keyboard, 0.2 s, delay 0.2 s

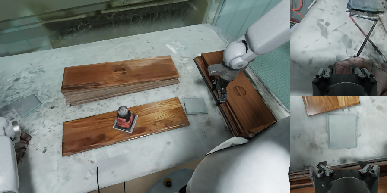R 365 723 473, 5 100 0, -2 0 100, 89. L -634 777 149, -46 87 -18, -56 -14 81, 42. Camera 809, -1 83 56, 100 1 0

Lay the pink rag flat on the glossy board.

L> a1 f3 s1 x1
